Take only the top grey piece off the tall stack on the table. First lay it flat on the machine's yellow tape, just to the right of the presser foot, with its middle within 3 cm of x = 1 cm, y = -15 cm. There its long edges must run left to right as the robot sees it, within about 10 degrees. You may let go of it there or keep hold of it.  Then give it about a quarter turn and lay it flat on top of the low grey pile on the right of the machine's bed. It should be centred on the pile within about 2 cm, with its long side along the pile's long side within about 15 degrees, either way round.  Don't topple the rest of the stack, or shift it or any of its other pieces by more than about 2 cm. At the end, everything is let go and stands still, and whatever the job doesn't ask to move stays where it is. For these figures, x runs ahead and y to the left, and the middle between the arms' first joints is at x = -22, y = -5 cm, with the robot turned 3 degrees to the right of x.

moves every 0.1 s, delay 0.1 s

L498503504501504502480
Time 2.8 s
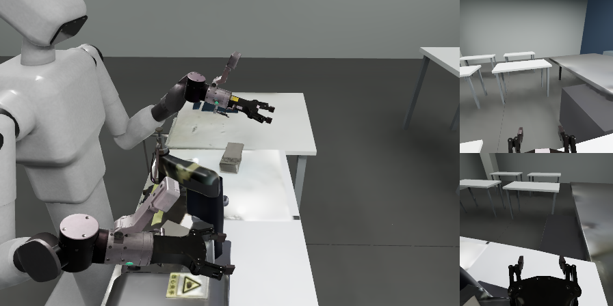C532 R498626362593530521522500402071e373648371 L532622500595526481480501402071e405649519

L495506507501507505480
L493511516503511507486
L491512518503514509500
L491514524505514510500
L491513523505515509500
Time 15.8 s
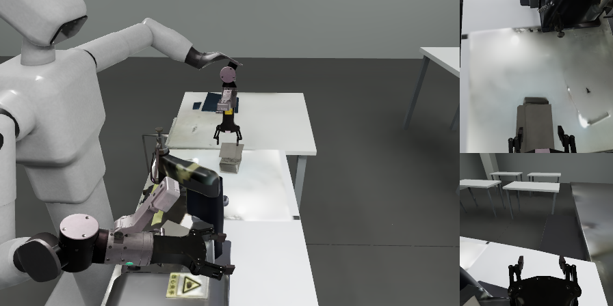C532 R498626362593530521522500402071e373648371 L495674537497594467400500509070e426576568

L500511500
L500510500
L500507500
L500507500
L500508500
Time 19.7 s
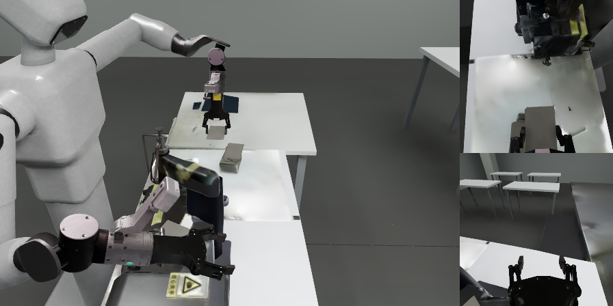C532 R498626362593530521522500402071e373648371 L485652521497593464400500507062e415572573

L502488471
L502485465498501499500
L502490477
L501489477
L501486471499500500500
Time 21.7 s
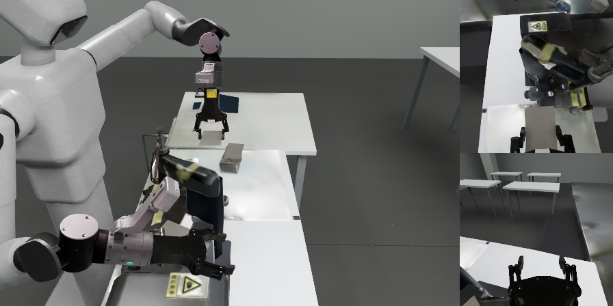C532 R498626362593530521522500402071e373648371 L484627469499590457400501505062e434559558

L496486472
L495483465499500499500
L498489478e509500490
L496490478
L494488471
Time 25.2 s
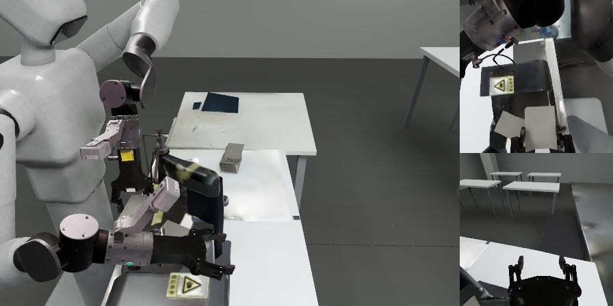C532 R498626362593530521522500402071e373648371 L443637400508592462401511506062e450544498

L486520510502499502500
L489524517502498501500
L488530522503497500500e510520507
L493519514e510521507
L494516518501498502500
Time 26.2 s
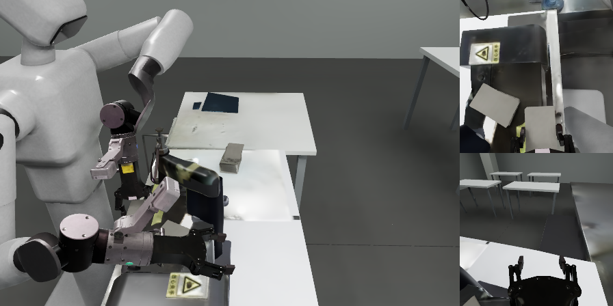C532 R498626362593530521522500402071e373648371 L438654417509594468400510498062e456557505

L501503509
L501504510501498501500
L502504509e503510510
L501503508e503511510
L500503507500499501500
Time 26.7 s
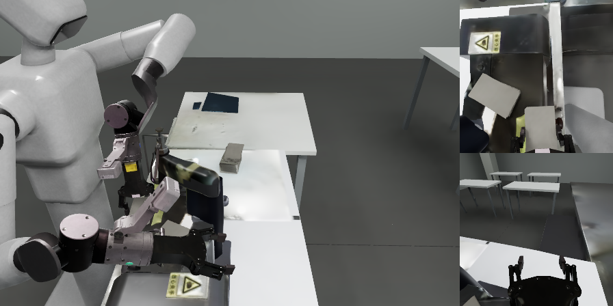C532 R498626362593530521522500402071e373648371 L439656422510595469400509496062e457560509

L501503506
L501503507500498500500
L500502505
L499501502
hold
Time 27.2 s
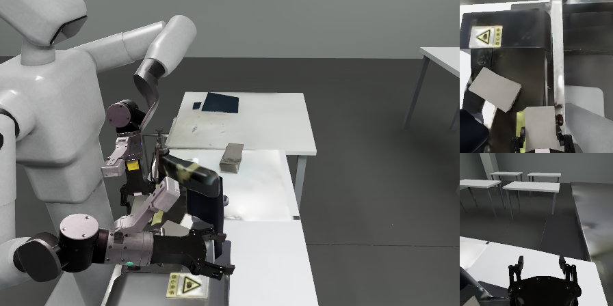C532 R498626362593530521522500402071e373648371 L439657424510595470401509494062e458562512

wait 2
L502501500
L504502500
L506502500
L508502500
L507502500
L506503500
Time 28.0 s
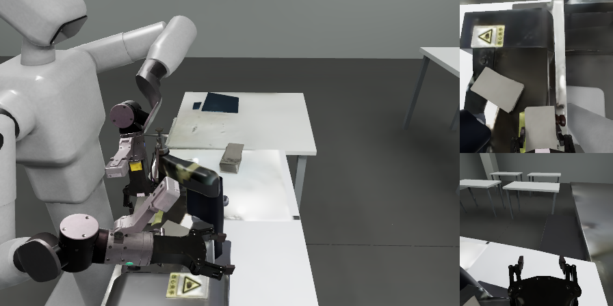C532 R498626362593530521522500402071e373648371 L441657424510595469401508494062e458562513

L505504501
L504504501
L502504500
L501504500e502509500
L500505500e502510501
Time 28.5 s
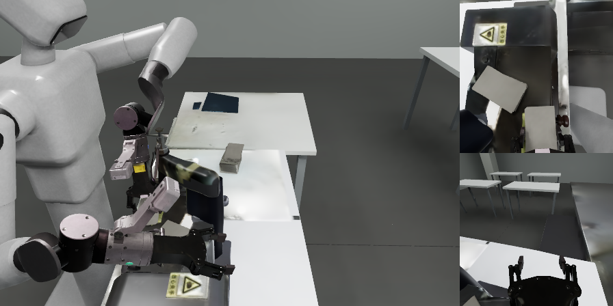C532 R498626362593530521522500402071e373648371 L443659424510595469401509494062e458564513

L499505500
L500500500
L500500500
hold
hold
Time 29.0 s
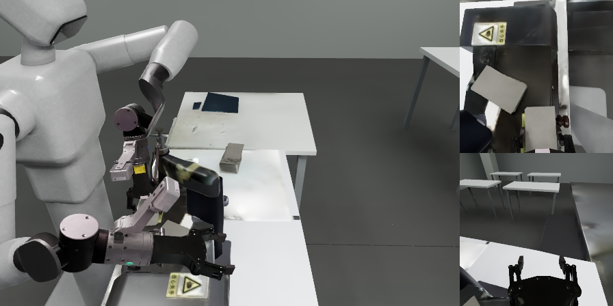C532 R498626362593530521522500402071e373647370 L443659424510595469401508494062e458566514

hold
R498501505499496502500 L500500500500500500514
R496503511499493504500 L500500500500500500509
R493505517497489508500 L489494498499502500507
R491507523496486510500 L479489496498505501500
R492505520496487508500 L474479495496508503500
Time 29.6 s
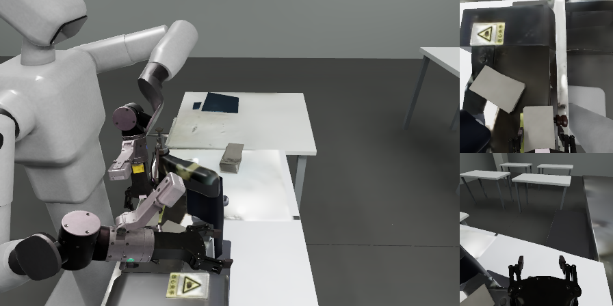C532 R496628368587538531533500406071e373645364 L440658424509595469400508495070e458565514

R493504518497488507500 L475473495495510503500
R494504516497490507500 L480471496495509502500
R494504516496491506500 L487468499496507502500
R493504517496490506500 L495464501496506502500
R493505517496490507500e506481475 L500461502496505501500
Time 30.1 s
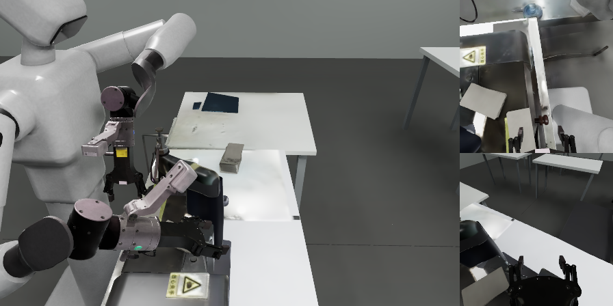C532 R492630377574550544551500414071e376638352 L430645423498593462401502510070e456561519

R496503509497494504500e503486482 L501476501498502500500
R496503509497494503500 L502476502498502500500
R493504514496492505500 L501470506497503501500e488481518
R491505517495490506500 L504462505496503501500e485477522
R495503510497494503500 L504476503
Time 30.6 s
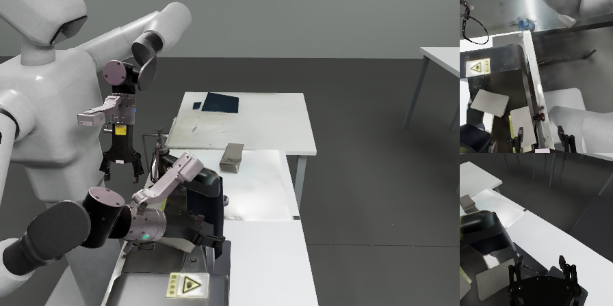C532 R488632384563560550563500422071e378631343 L429630425493591459401499516070e452555527

R494503510497494503500 L505476504497501499500
R491504515496491505500e507481483 L502470509497502501500
R490504518495489506500e510476480 L503463510496503501500e481483523
R495503508496494503500 L503477505497501500500e483480514
R493503510497494502500 L508478508497500499500
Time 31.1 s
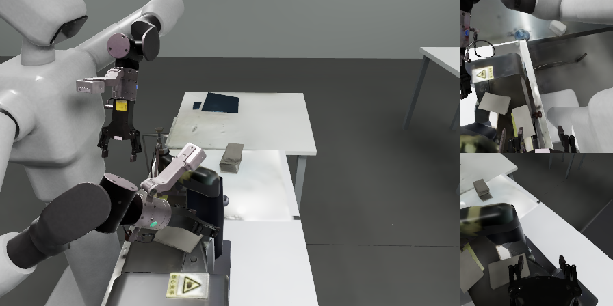C532 R484634390551567554573500432071e382622336 L430616428489589455402498521070e446549536

R489505515496491504500 L506474516496501501500
R486505518495489504500e510477485 L507468518494501502500
R493502510497493502500e505481488 L505480511496500501500e481491520
R492503509497493502500 L507485515495499500500e476494525
R487504514496491502500 L510484525494500500500
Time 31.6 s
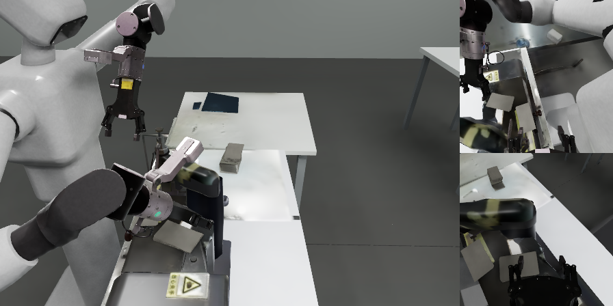C532 R479636397539573556582500443071e385615331 L432605435486585449403497522070e438548547

R483505518495489503500 L511481530492499501500
R490503511497493502500e505484493 L506488517495499501500
R490503510498493501500e503483492 L507494519494499501500
R485505512496491501500 L509495527492499501500e469521532
R480506517496488501500 L512494533491497502500e462528535
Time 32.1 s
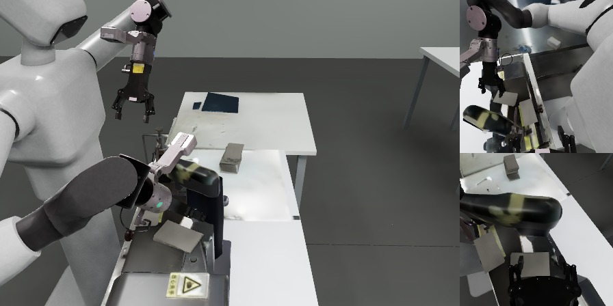C532 R473638403528577557590501456071e388608328 L436599447485579440403499522070e427554562

R488503511498492500500 L507496521495498500500
R485505512497491501500 L507499518495498500500
R476508517496487501500e508486496 L508502524493498500500
R479506516497489501500e506485495 L508501521494498501500
R480509513496490501500 L502501509497499501500
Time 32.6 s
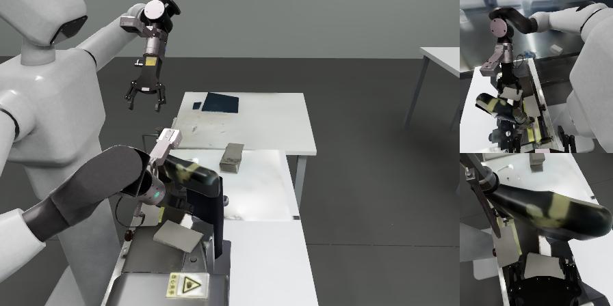C532 R463641411515581557596501473071e391605327 L441598459487572432402500519070e414565573

R476512516495487500500
R477509516497488500500
R480510513497489500500
R482512511496490500500e509494500
R482512512497491501500e509492499
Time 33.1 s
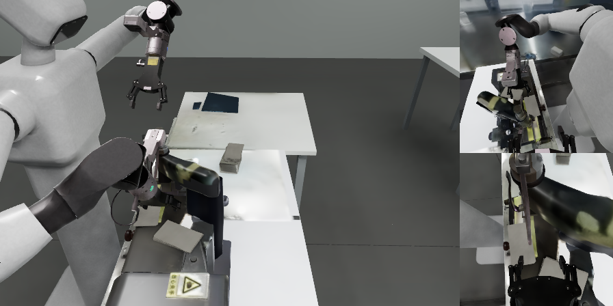C532 R451648418503585553600500494071e395603327 L441598461487571430402500518070e411567574

R487509507497493500500
R493505504498496500500
R493505504498496500500
R493506504498496499500
R493506504498497500500e505494499
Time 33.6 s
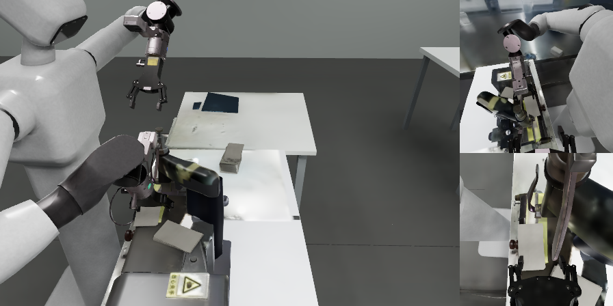C532 R447651420499587549600500502071e398602327 L441598461487570430402500518070e411567574

R495505503498497500500e506492499
R496505501498497499500
R496505502498498499500
R495505503498498500500
R497503503
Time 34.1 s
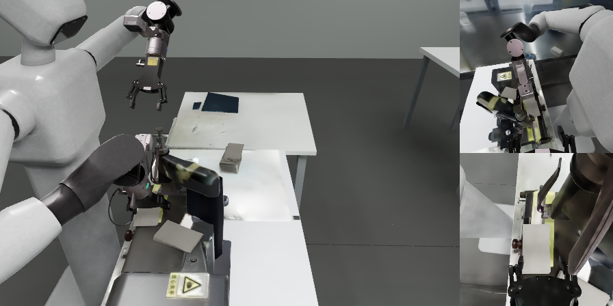C532 R445654422497589546600500506071e399601327 L441598461487570430402500518070e411567574

R498501501e503494499
Re502493498
hold
hold
hold
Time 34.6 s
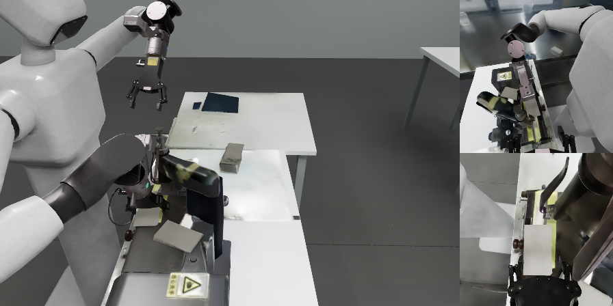C532 R444654422497589546600500507071e400600327 L441598461487570430402500518070e411567574

hold
R499501502
R499502503
R497503504
R497504505
R497503503
